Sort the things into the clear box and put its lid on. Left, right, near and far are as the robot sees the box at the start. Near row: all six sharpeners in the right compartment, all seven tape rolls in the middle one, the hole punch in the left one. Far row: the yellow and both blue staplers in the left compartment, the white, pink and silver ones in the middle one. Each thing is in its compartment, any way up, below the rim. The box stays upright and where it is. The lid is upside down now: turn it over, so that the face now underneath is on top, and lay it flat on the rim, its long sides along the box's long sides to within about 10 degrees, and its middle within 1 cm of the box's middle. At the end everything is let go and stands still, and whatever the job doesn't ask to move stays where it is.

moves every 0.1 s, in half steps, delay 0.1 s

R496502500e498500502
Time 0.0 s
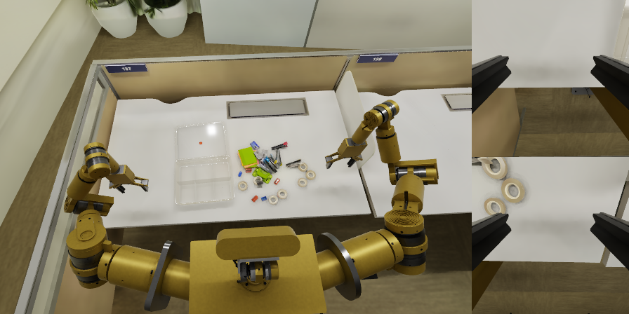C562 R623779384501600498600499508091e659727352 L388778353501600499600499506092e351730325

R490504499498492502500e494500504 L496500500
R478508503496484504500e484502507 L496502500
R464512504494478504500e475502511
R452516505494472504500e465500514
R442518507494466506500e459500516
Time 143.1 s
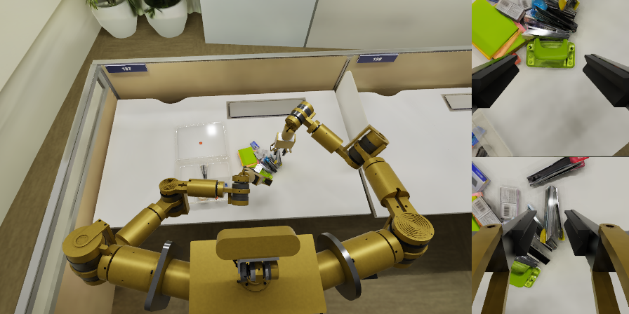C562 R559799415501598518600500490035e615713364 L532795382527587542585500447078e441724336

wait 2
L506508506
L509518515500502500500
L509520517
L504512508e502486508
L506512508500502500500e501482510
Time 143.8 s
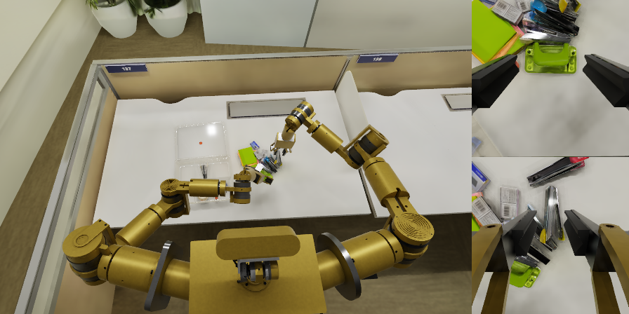C562 R559799415501598518600500490035e615713364 L534799383527587541584499446078e442724335

L507514518502504502500
L507518520502502502500
L505512510
L504514506
L507520510500502500500e502490504
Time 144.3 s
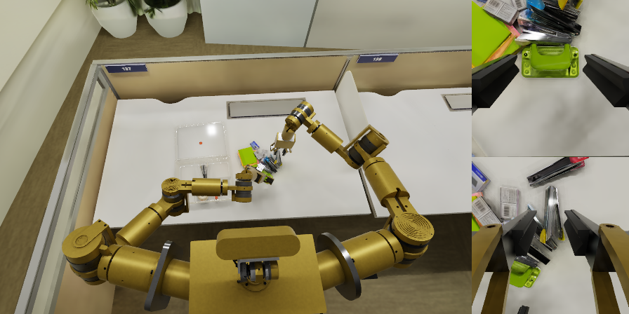C562 R559799415501598518600500490035e615713364 L536802387527587542583500445078e443722335

L507524510e504488504
L499512512
L500514506
L504524504
L504528504
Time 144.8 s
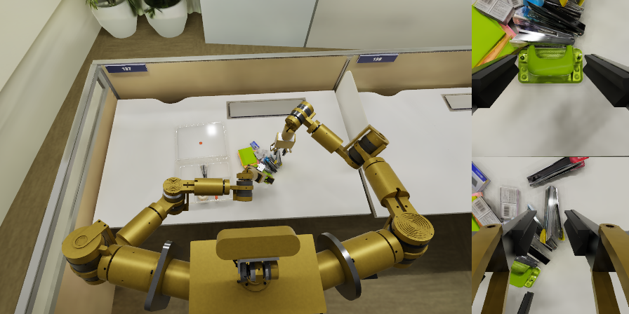C562 R559799415501598518600500490035e615713364 L538807390528586542583500444078e445721335

L502516500e500496502
L498506498e498492508
hold
L500498502500502500460
L500498502500502500460
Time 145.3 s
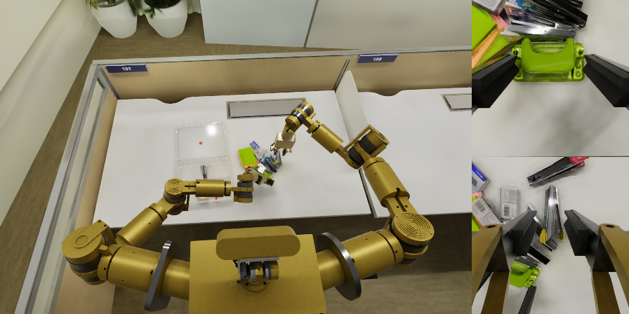C562 R559799415501598518600500490035e615713364 L538811389528587541583500444066e446721334

L500500502500500500460
L500500500500500500460
L500500498500500500460
L500500502500500500460
L495478490
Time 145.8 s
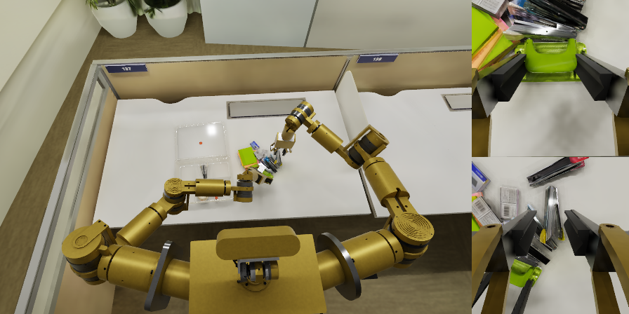C562 R559799415501598518600500490035e615713364 L538811389528587541583500444058e445720335

L485454477
L493440488
L498434502
L502430506
L504430504
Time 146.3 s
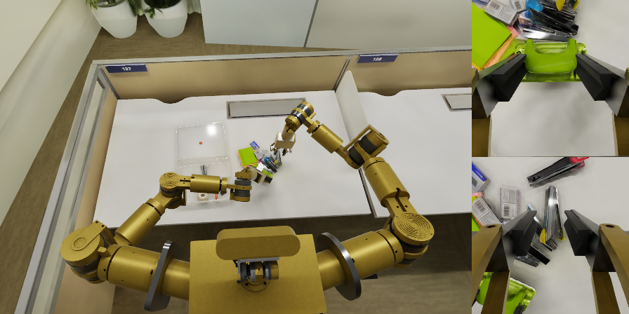C562 R559799415501598518600500490035e615713364 L535797386527587541583500444058e442714339

L502430502e499446518
L502430502e497442518
L502426508
L502428508
L504430502
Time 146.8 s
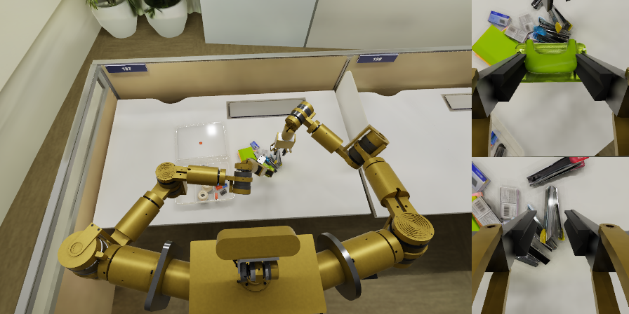C562 R559799415501598518600500490035e615713364 L535779387527587541583500444058e442702342

L504430500
L504430502
L502428502e500440504
L502458502e498458504
L500482508
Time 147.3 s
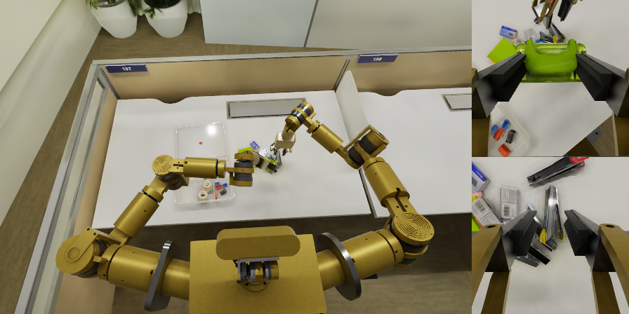C562 R559799415501598518600500490035e615713364 L536762387528587541582501443059e443692343

hold
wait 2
L498504498498502500490e496504502
L490514493494506500490e485514509
L477528487490510501490e469526516
L463540478486516501490e455540521
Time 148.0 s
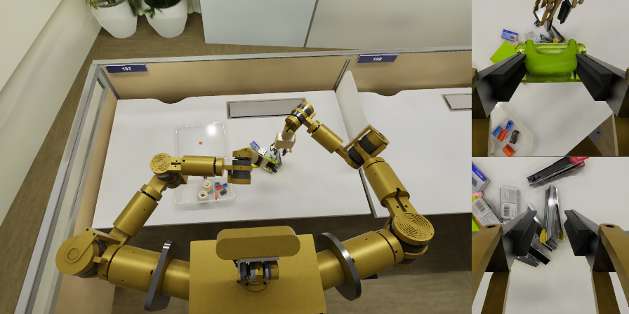C562 R559799415501598518600500490035e615713364 L534765385529588537579499439059e438694345

L453548473482520499490e437554524
L441554473480522497490e425566522
L430556470480526495490e411576517
L418554469482528493490e399582508
L405552473486526491490e390588498
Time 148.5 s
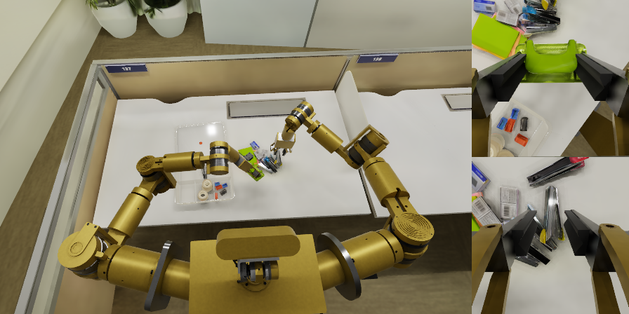C562 R559799415501598518600500490035e615713364 L519777377539591514561487422059e418710349

L395548476491526489490e383588485
L387544478495526490490e377586471
L375542481499522490490e374580459
L371536481503522490490e373570447
L363534480508522492490e373560435
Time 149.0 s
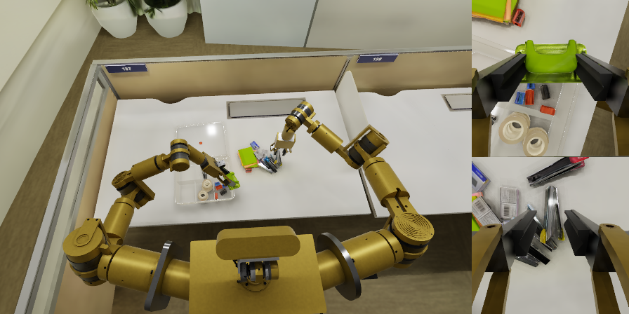C562 R559799415501598518600500490035e615713364 L489787371549587501535481408059e388730341

L363528482512518495490e380548429
L365524480514516499490e390534426
L371520479514516501490e402520428
L383514479514516503490e414510433
L399510480514512505490e429504440
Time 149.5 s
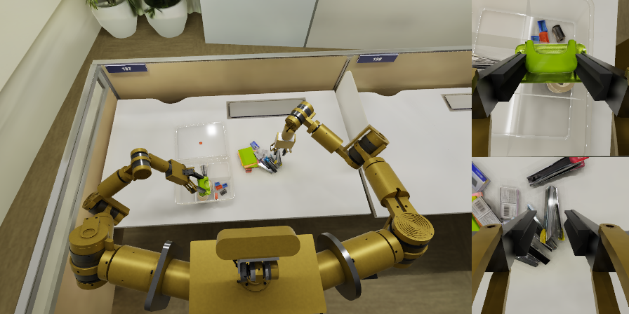C562 R559799415501598518600500490035e615713364 L459791366552586503518493402058e363739326

L417506483512510505490e443500451
L439504487508508504490e460496464
L464502492504504504490e477496481
L486502497e492498492
hold
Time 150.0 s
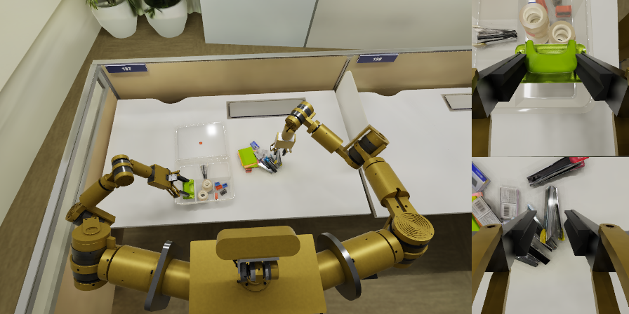C562 R559799415501598518600500490035e615713364 L443792363549587506510501401058e352739317

hold
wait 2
R500504504498498500500 L494502498
R501510510 L488506497
R501512510500498500500 L488510497
R501510510 L488512497
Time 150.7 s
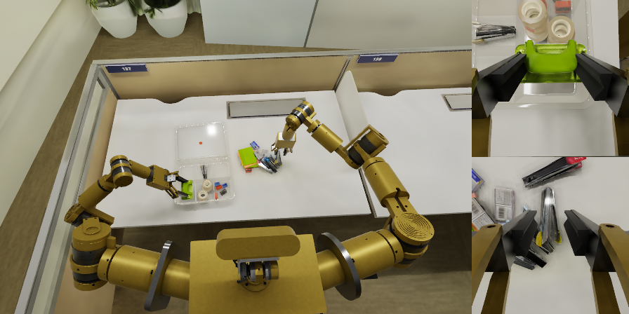C562 R560801416502598517600499492035e615713364 L441793362549587506510501400058e351739315

R502510508500498500500 L492514498
R502512508 L496516500
R501512510500498502500 L500516500
R502512508498496502500 L500516498
R502514506 L500516498e505516486
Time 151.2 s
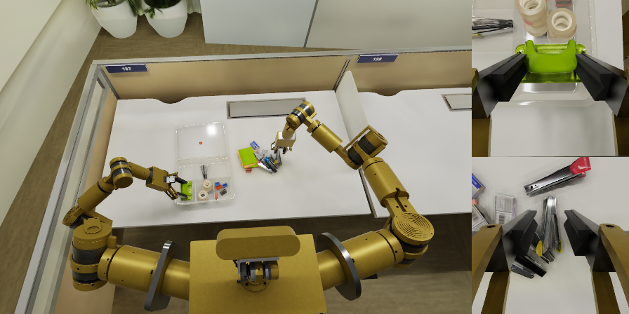C562 R561803420501598518600500495035e614713363 L440797362549587506510502401058e350740313

R500514506500498500500 L500518500e505516486
R500516504 L504516498500500498490
R500516502 L500516498
R500516500500498500500 L500518498
R500516500 L500518500
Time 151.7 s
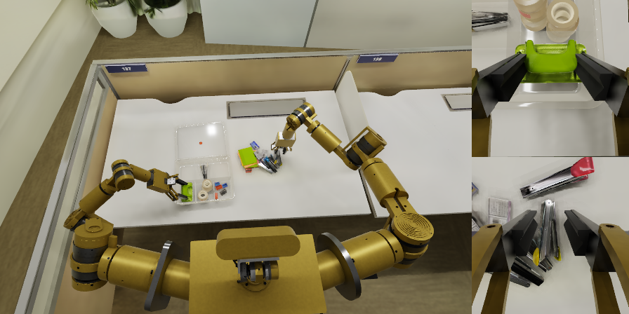C562 R561807421500598518600500496035e614714363 L440801362549587507510502401058e350743310

R502516500 L500516500
R500516500 L500516500
R500510500 L502510498
R500510498 L502510498
R500512500 L500512500
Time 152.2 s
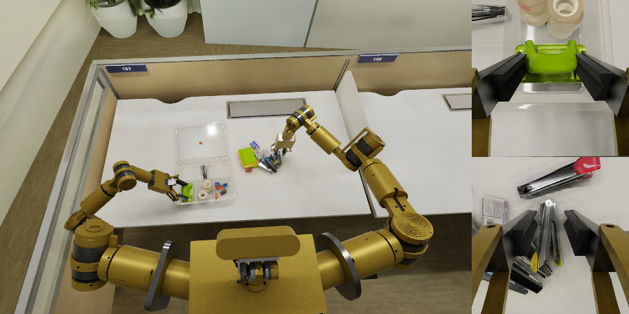C562 R561810421500598518600501496035e614716363 L440804363549587507510502401058e351744309

R500512500 L500510500
R498506500 L500504500e506510494
Le506510494
R500500498500500500465 L504500500500498500515
R500500498500500500465 L502500500500500500515
